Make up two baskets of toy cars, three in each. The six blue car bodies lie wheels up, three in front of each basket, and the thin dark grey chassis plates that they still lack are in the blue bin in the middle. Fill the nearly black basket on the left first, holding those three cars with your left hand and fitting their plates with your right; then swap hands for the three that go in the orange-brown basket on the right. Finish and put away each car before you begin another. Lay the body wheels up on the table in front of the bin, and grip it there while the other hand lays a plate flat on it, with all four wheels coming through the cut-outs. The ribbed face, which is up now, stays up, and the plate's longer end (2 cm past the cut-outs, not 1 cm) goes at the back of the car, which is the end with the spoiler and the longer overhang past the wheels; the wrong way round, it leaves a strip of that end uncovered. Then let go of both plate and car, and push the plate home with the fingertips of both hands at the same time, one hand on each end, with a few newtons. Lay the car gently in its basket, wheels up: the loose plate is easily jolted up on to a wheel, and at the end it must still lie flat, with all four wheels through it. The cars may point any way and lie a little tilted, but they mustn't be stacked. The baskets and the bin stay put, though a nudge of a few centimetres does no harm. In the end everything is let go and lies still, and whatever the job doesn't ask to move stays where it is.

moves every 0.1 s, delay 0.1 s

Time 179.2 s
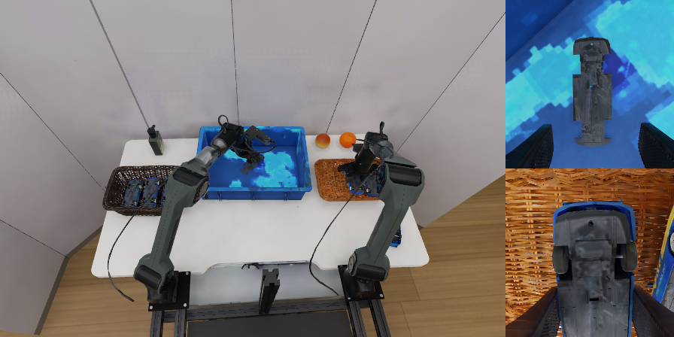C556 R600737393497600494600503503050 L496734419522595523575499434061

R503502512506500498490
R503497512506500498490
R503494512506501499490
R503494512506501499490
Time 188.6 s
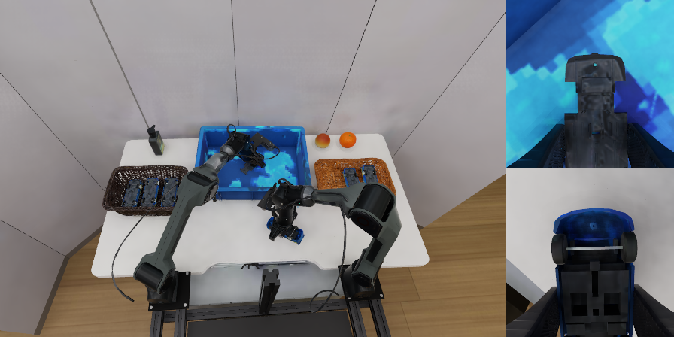C556 R524735341508599493553502585050 L501752425521595523575499434043

R438510502500487498490
R447512502500489499490
R465515502501493499490
R477517503501495500490
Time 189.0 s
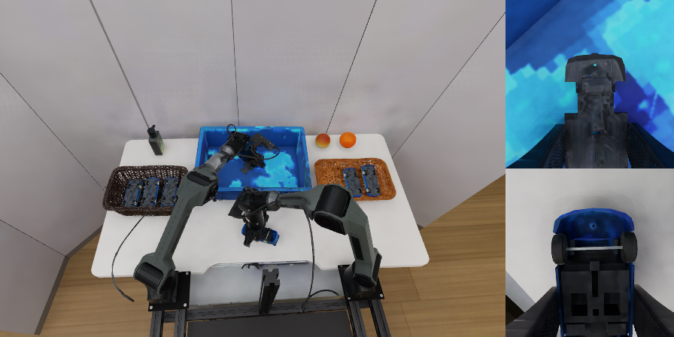C556 R504743340512599493539502592050 L501752425521595523575499434043

R488512504 L500495499500501500490
R490506506 L500489498
R491500506502500503504 L498477491501504500490
R493500506502500502500 L497465484501507500490
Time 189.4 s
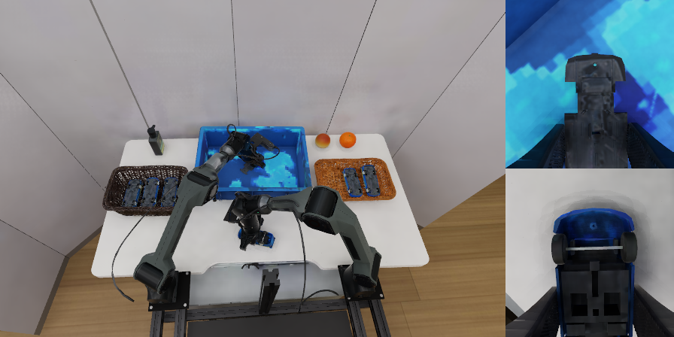C556 R502747339515599492536502593050 L500751424521595522575499434043

R494500505502500502514 L497455479502511499490
R494500505502500502509 L499449477503514497490
R495498505502500502520 L499450473503516496490
R495494504502500502515 L498452470503516496490
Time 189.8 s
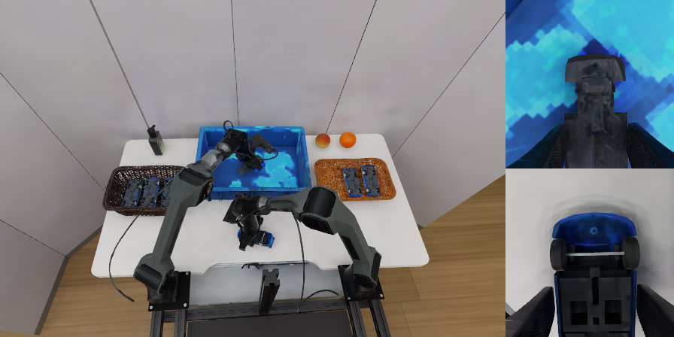C556 R501749340514599493536502593063 L498741416522596518566499425043

R499493502504500507512 L497455469503517496490
R503492500506501512506 L497456468503518496490
R511489496510501523505 L497457467503519496490
R518487494513501532500 L497459465502519497490
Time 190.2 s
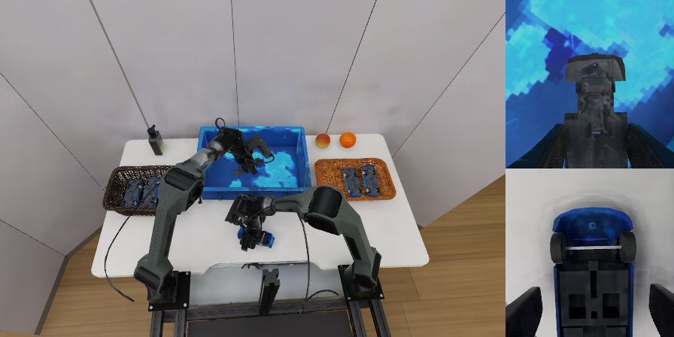C556 R502748339506600497535501594079 L497729405526596513550498413043

R519487494515501537500 L496461463502520497490
R517487495516501538500 L496464460502521497490
R512489497514501533500 L495469457502521496490
R509491498512501528500 L496473456502521496490
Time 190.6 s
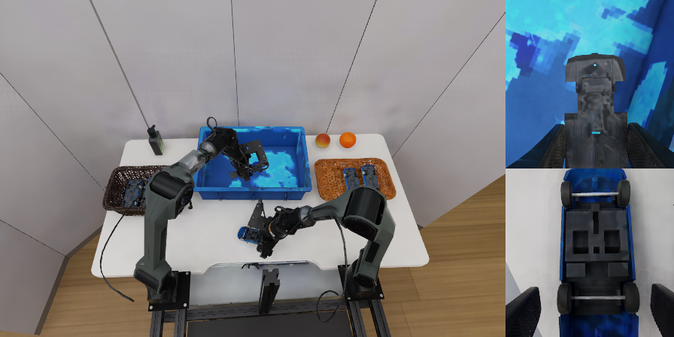C556 R511745336469595510535501594081 L495719392530595507529498404043

R505492501508501519500 L496480454501521496490
R503493502506501513500 L496485453501521497490
R500494503504501508490 L496493453501520497490
R500496503502501504490 L496498453502519497490
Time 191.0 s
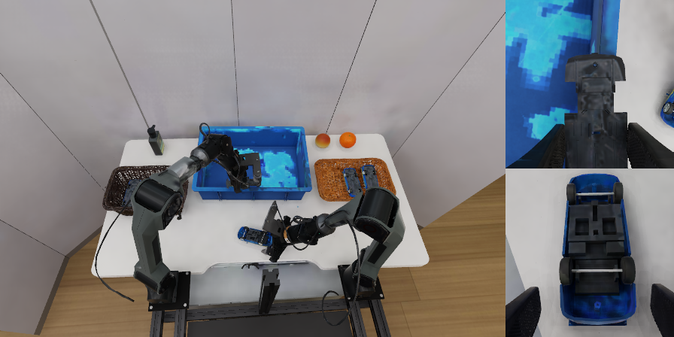C556 R513744335451585517534501594079 L493715376532595499505497400043

R500496503501501502486 L496506456502518496490
R500497503501502502490 L496511459502517496490
R500497503500502502486 L498517465503515495490
R500497502500501501490 L499521468503514495490
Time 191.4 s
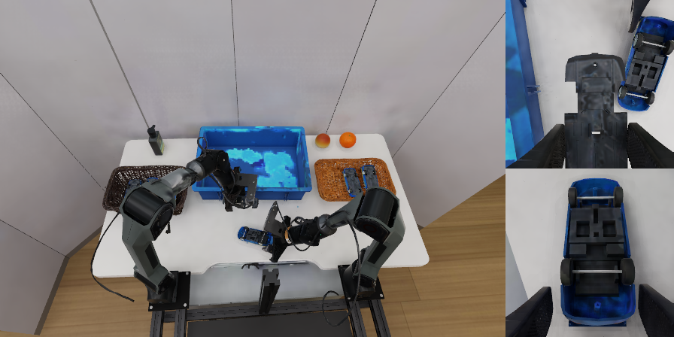C556 R513744335449584518534501594060 L491719360531595489483494402043

R500498502500502501483 L502525471504512495490
R500499501500501501487 L504528473504510496490
R501501500501501502492 L510527478504508496490
R502502500502500504492 L514526482503506496490
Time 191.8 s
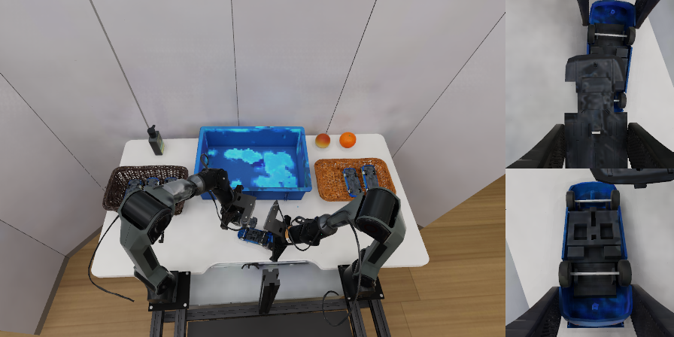C556 R513743335448583518535501594049 L490729348530594485468495405043

R502505499504500509492 L517522487503503497490
R502508499505500512490 L517519490502501497490
R502509499506499514490 L514512495
R503510498506499513490 L511507499
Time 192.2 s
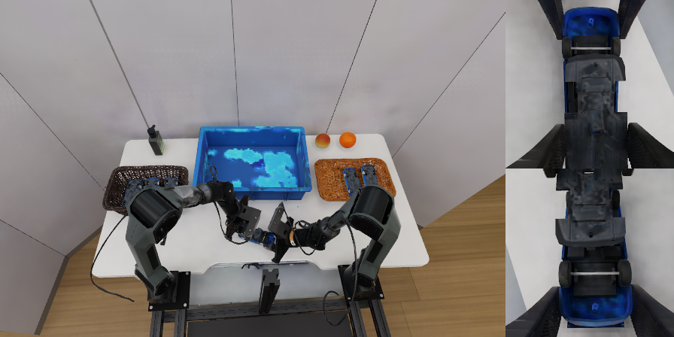C556 R514745335440576523537502593049 L495737342531594485463497407043

R503509497505498509490 L507503501
R503508497503498505490 L504501502
R503507497 L503500503
R502506497 L502500503
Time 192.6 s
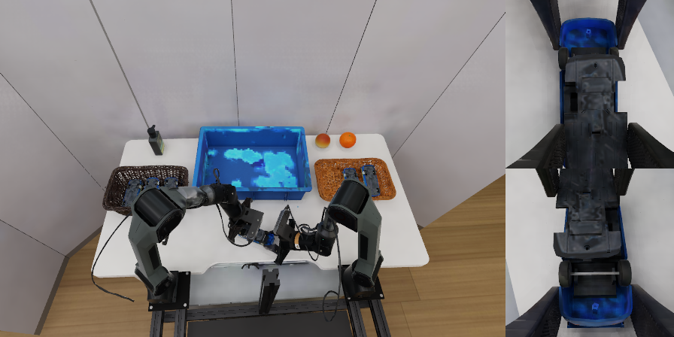C556 R514746336431567526536501593049 L497738342532594485463498407043

R502505496 L502499503
R502505496 L501499502
R502505496
R502505496
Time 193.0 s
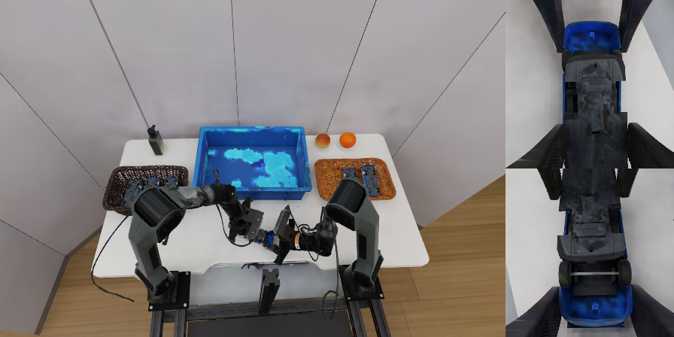C556 R514746336430566527536501593049 L497739342533593486464499407043

R503505497
R503504497
R503504497
R503504498
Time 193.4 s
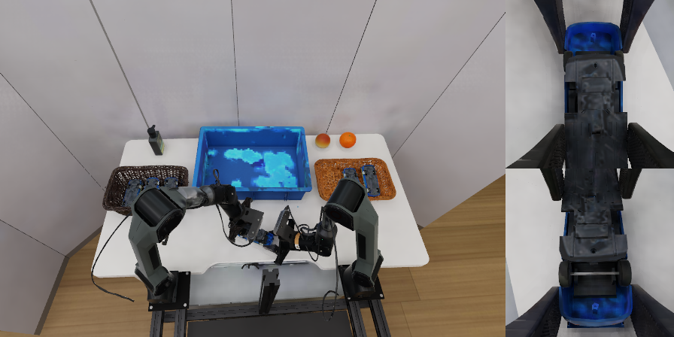C556 R513746336429566526535501594049 L497739342533593486464499407043

R503504498
R503504498
R503504498
R503503499
R503503498
R502503498 L506499498
R502502499 L511499496
R502502499 L516499494
R502502499 L519499494500501500490
R502502499 L516501496
R502502499 L511504497
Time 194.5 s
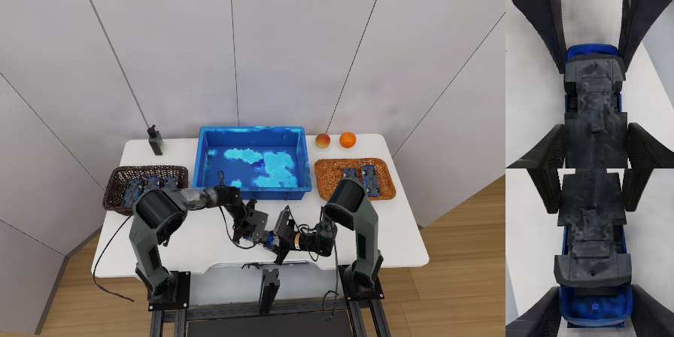C556 R513746336429566526535501594049 L502737340534593486463500407043

R502502499 L506507499
R502502499 L503510500
R502502499 L502512501
R502502499 L503513501
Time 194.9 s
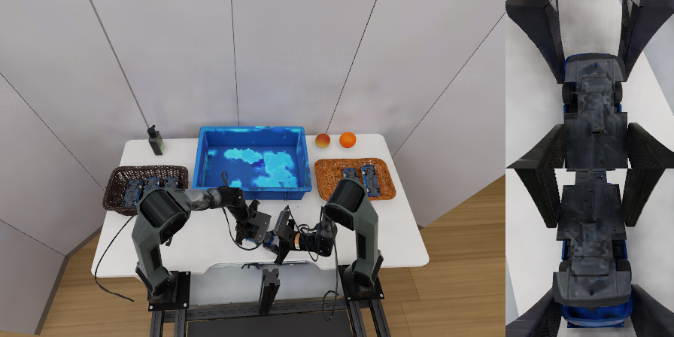C556 R513746336429566526535501594049 L503739340533593486463499407043

R502502499 L502512499
R502502499 L501511498
R502502499 L500509497
R502502499 L500507498
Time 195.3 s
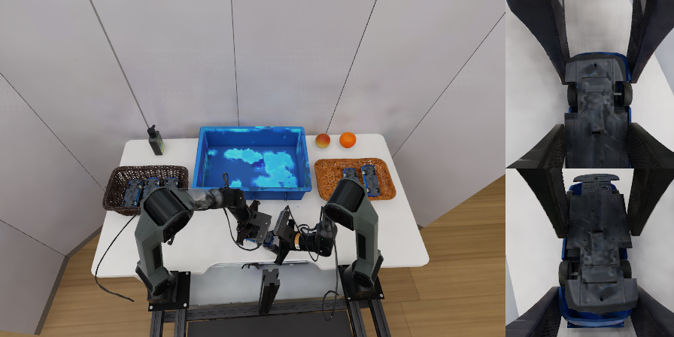C556 R513746336429566526535501594049 L504741341534593487463500407043

R502502499 L500506498
R502502499 L500505497
R502502499 L500505497
R502502499 L500505498
R502502499 L499504498
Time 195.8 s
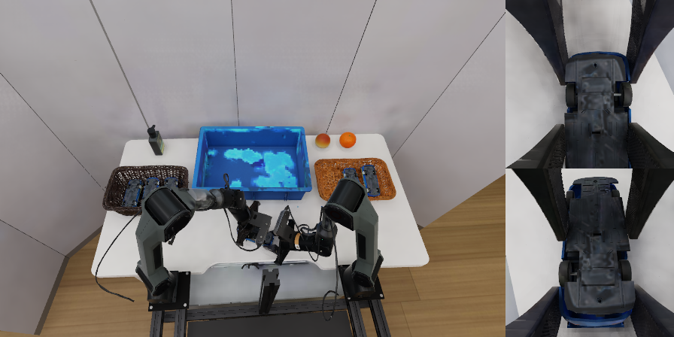C556 R513746336429566526535501594049 L504742340533593487463500407043

R502502499 L500502499
R502502499
R502502499
R502502499
R502502499
R502502499 L500499500500500500514
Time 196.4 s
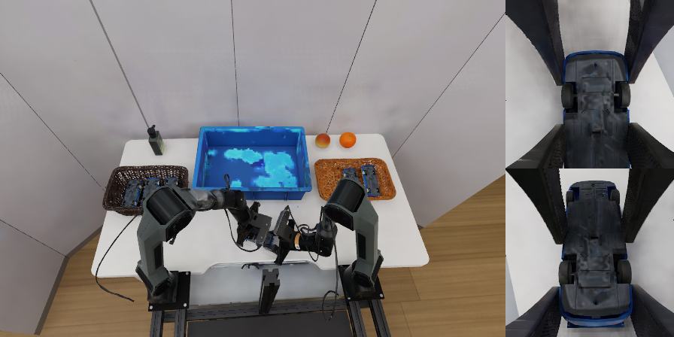C556 R513746336429566526535501594049 L504743340533593486463499407043

R501502499 L500498500500500500509
R502502499 L500495501500500500512
R502501499 L500492500500500500507
R502501499500500499515 L500491500500500500506
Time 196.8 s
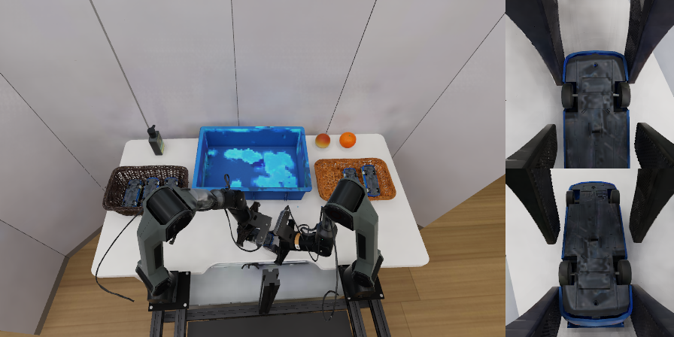C556 R513746336429566526535501594049 L504743340533593486463499407057

R502500499500500499515 L500490500
R499483501501501501512 L494490503
R491460508503501506500 L488490506
R485453511504502507500 L477491510
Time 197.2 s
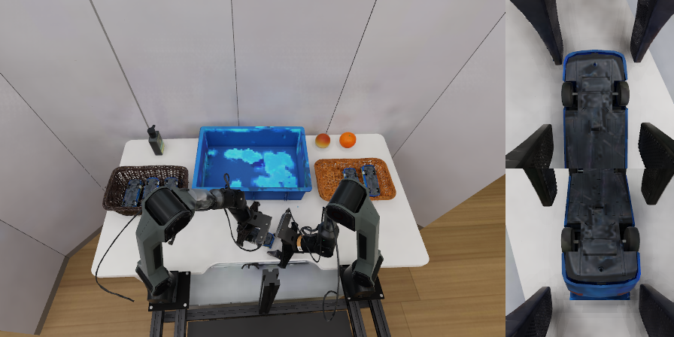C556 R517748333435572523534501594064 L503741340533593486464499407061

R483457511503502507500 L467494514
R479467511502502507500 L469496511
R474473514503502508500 L476496508
R474477514503501509500 L485496503
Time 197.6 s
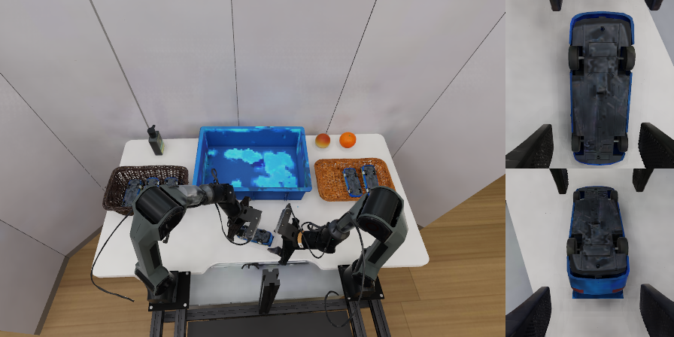C556 R517741334437574523535500594065 L495740344533593487465499406061

R476479513504501510500 L492496500
R480480512504502510500 L495496498
R482481511504502509500 L496496498
R482480511504502509500 L496496498
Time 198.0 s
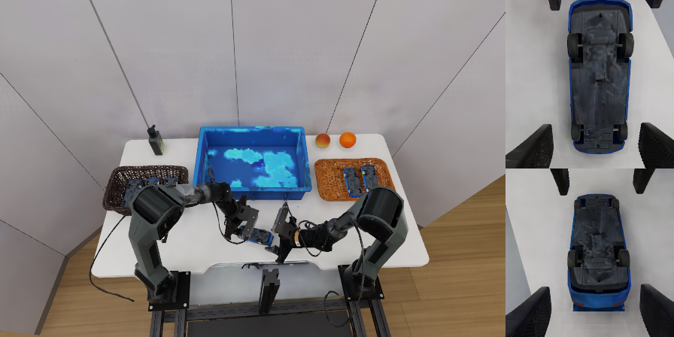C556 R515741334436574523534501594065 L494740345533593486464499407061

R482480511504502509500 L496497498
R483480511504502509500 L496498499
R486483509503501508500 L497499499
R490487506502501506500 L499499500
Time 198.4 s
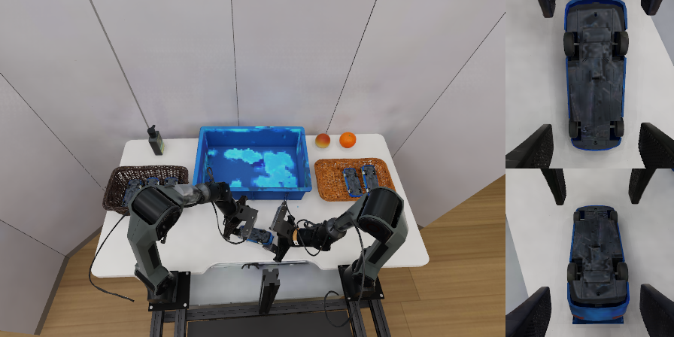C556 R513738336434571524535500594065 L493739344533593486463499407061

R494492503501501504500
R497496502
R499498501
hold
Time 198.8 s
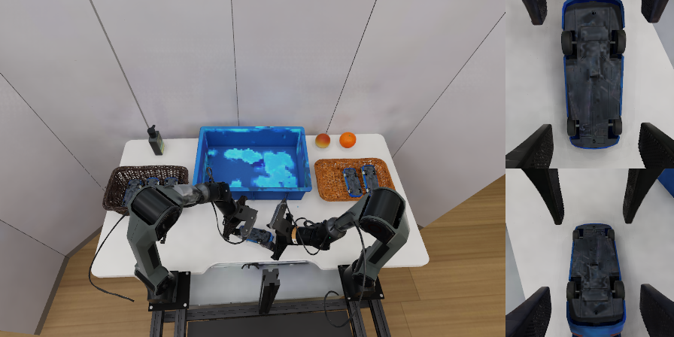C556 R511736337431568526536501593065 L492739344533593486463499407061

hold
hold
hold
R501502500500499500460 L500500500500500500462
R500503499500499500460 L500501500500500500462
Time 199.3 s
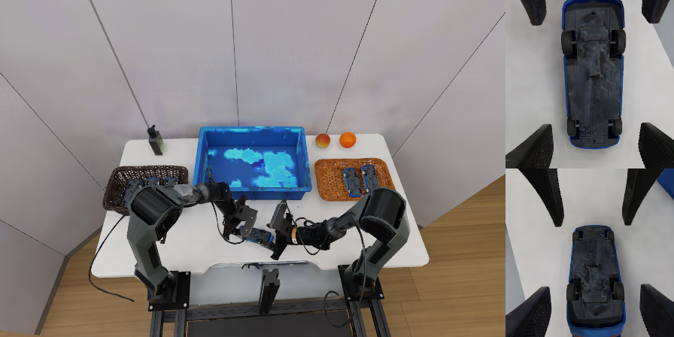C556 R510736337431568526536501593058 L492739344533593486463499407054

R500506499500499500460 L500502501500500500461
R501510499500500499477 L500504500500500500479
R504514498500500499490 L500506500500500500493
R507516497 L500508500
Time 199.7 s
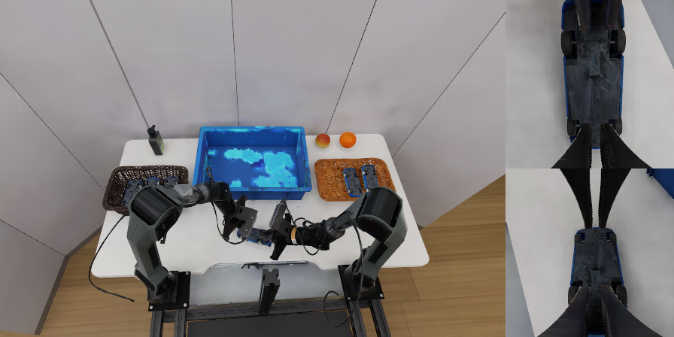C556 R510736337430566526535501594008 L492739344533593486462499407006

R510517496 L500510500
R512518495 L500512500
R512516495 L500511500
R511514496 L500510500
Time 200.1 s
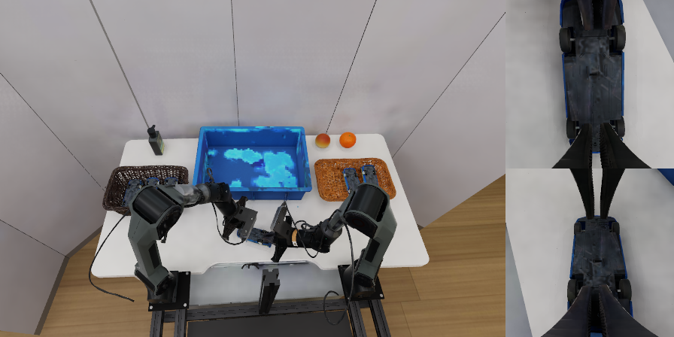C556 R511740336429566525535501594006 L493741344533593486461500408005

R510511497 L499508500
R509509497 L499508500
R508508497499500497500 L499507499
R507507497499500497500 L499506500
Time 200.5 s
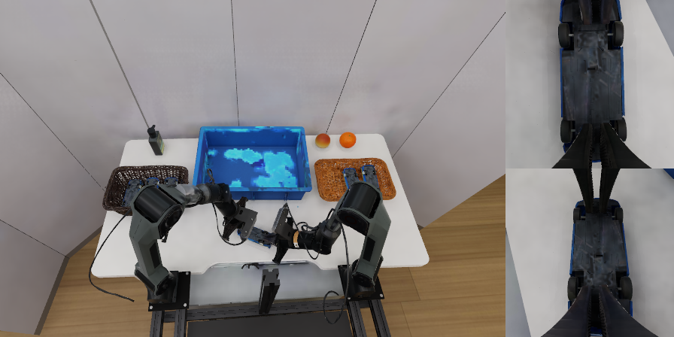C556 R512742336429565526535501594006 L493742344533593486461500408005

R507507497499500497500 L499506500
R507507497499500497500 L500506500
R507507497499500497500 L500505500
R506506498 L500502500
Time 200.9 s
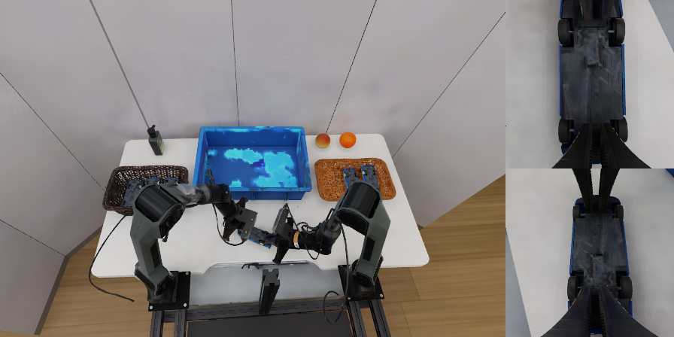C556 R512742336429566526535501594006 L492742344533593486462499407005

R505505498
R504505498 L499502499
R504504498
R504504498
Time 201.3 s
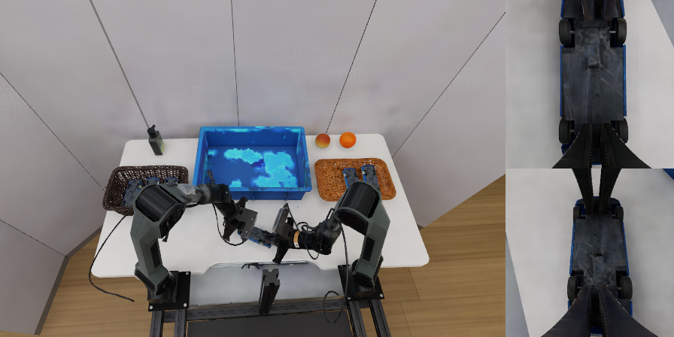C556 R512742336429565526535501594006 L493743345533593486463499407005

R503504498
R503504498
R503504498
R503503498
R503503498
R502501499 L500499500
R500497499500500500500 L500498500
R499494500 L500495500
R498491500 L500493500
R496483501 L500488500
R493475503 L501483500
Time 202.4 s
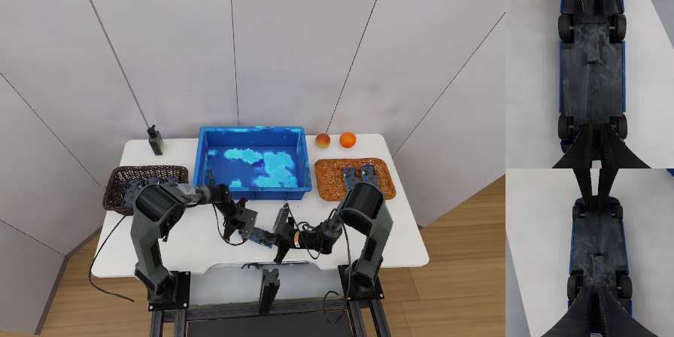C556 R513742336431568526535500594006 L492743344533593486464498407005

R489474505498501497516 L494472502501498499509
R481472509497501493516 L488462505502495498509
R476475512494501486524 L465459509502486498521
R475479512492502481517 L443461509501479499517
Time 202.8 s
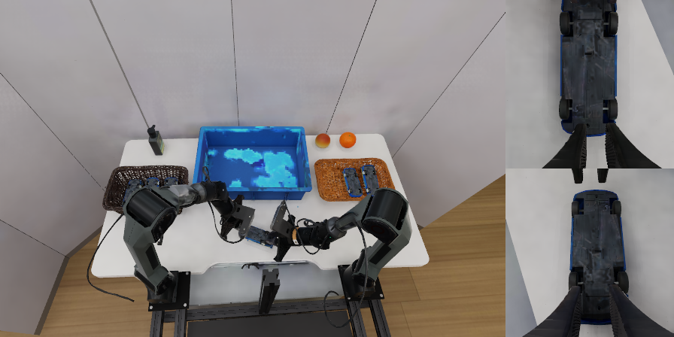C556 R514739336441577522535500594025 L489736345533593487468498405018

R477483512489502476524 L430466510501475500525
R477484511488502473517 L427470510501475500518
R478487509487501474522 L437475508501478500519
R480487508488501476515 L446478506501481500512
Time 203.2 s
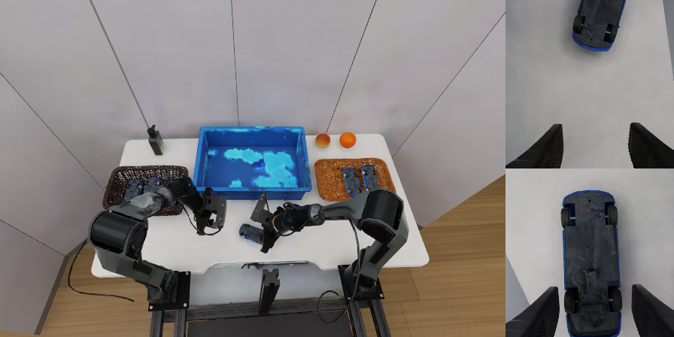C556 R509737339470595511538501593057 L466727348536593497496498400049

R483488506492500483511 L463482504501487500509
R484488505496500490505 L475486502501492500500
R485488504 L487490501502497500500
R485488505 L494492500
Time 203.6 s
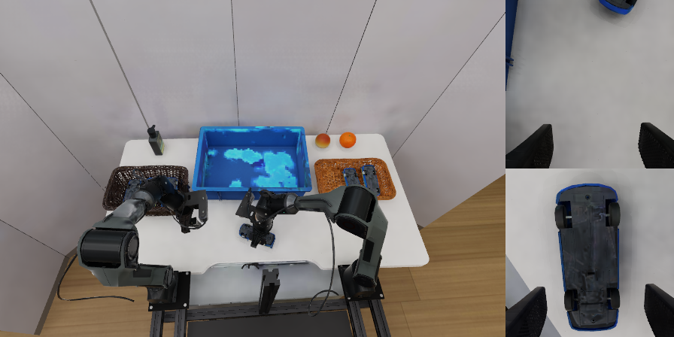C556 R507737340496600501538501592072 L454723349536593503513498401061

R485488505502501505500 L498493500
R485488505503501506500 L499493500
R485488505503501506500 L500493500
R484488506503500507500 L500494500
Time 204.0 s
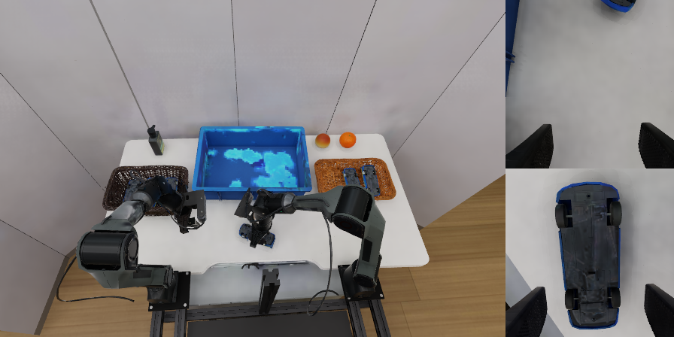C556 R507737340497600500538501592072 L453722348536593503513498401061

R487489505503500506500 L500496501
R491491504502500504500 L500497502
R493494502502500503500 L500498502
R495497502 L500498502
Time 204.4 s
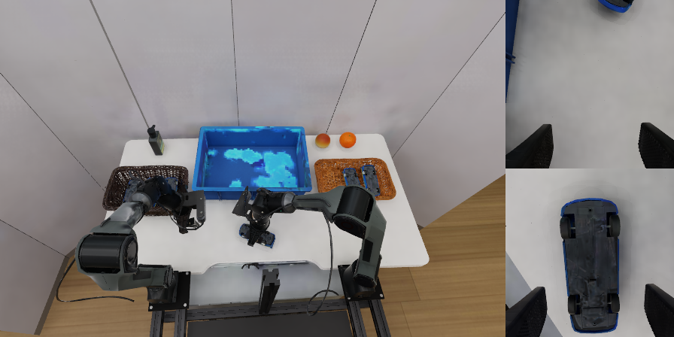C556 R504735341494600501538501593072 L453722348536593504513499401061

R498499501
hold
hold
hold
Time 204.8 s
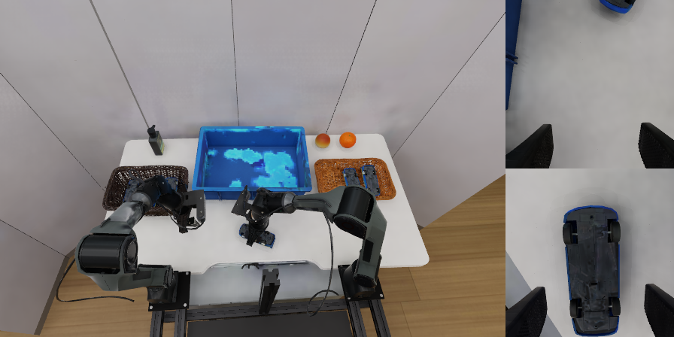C556 R503734341493600502538501592072 L453721348536593504513500401061

hold
R502503499501500503500
R503505498502499507500
R503518498504498510500
R503528499504498511500
R500531500503498507500
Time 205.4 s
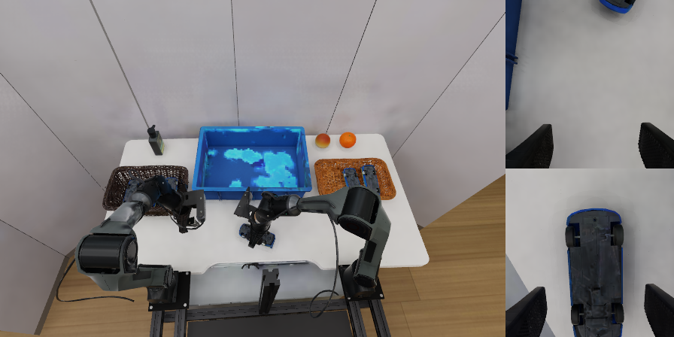C556 R503737340484599505537501593072 L453721348536593504513500401061

R498529502502499503500
R499523502
R502519501
R505513500499500498482
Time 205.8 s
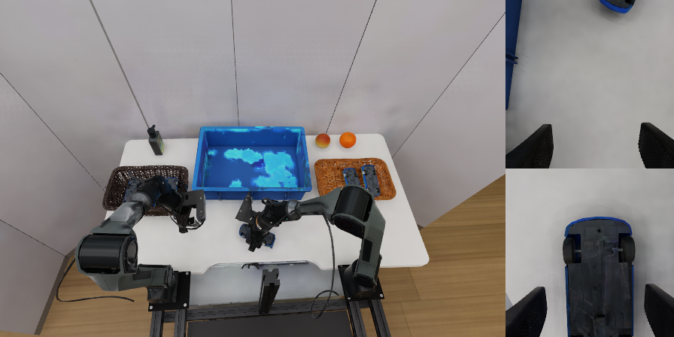C556 R501744340477597507536501593072 L453721349536593504513500401061

R506510499499500498482
R506508499499500498491
R506508499
R507508499
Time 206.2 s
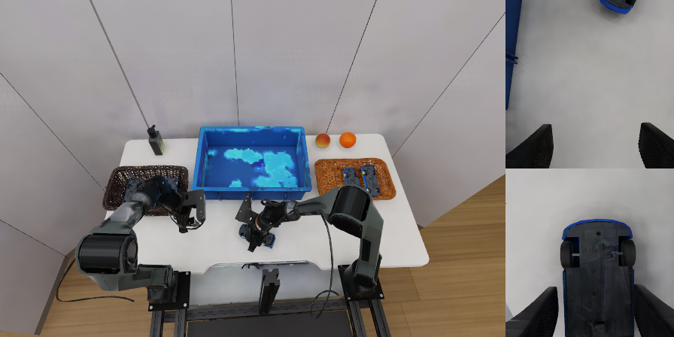C556 R501745341477597508536501593054 L453721349536593504513500401061

R507507499
R505506499499500498487
R503504499499500499487
R502502499500499499492
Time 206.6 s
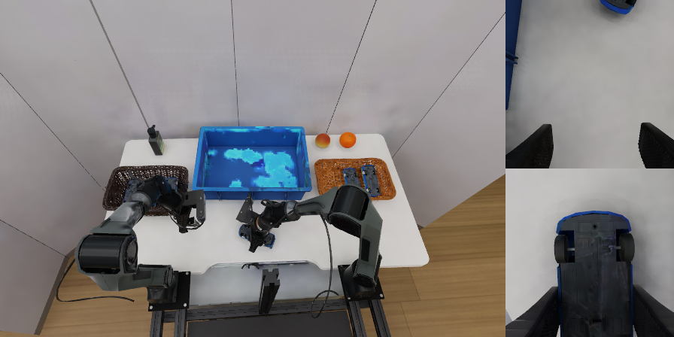C556 R502746341478597507537501593050 L453721349536593504513500401061

R502502499500499499492
R502502499500499499492
R502502499
R501502499
R501501499
R501501499
R501501499
R502501499
R502501499
R501501499
R501501499
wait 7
R502493501
R503485501499502500490
R512466506500505500490
R518446512501509502490
R527432522502515505490
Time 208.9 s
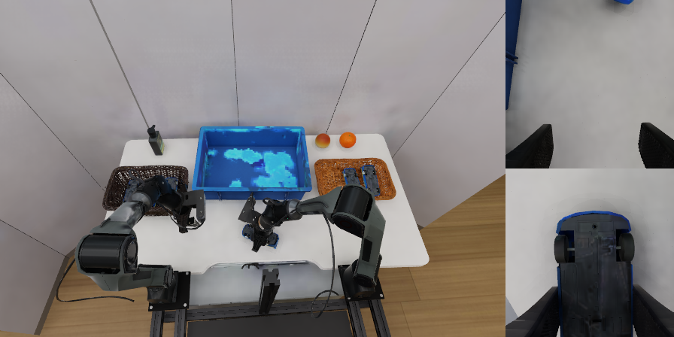C556 R506743341483598506537501593050 L453721349536593504513500401061

R535428528502520505490
R543434535502525505490
R547439538502528505490
R549447545503531506490
